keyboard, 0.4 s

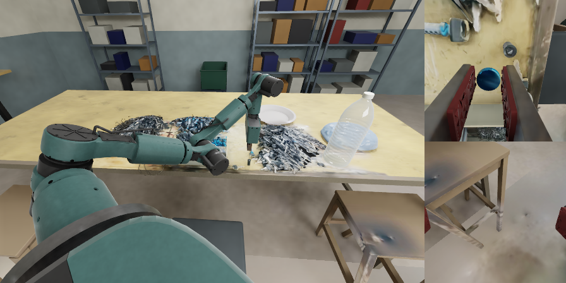R 727 640 71, 60 58 55, 67 2 -74, 86. L 152 482 622, 1 100 0, -10 0 -99, 17. Base. Head 47 36. Camera 574, -1 59 81, 100 1 0

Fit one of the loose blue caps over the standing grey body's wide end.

L> d4 f20 s26 x6
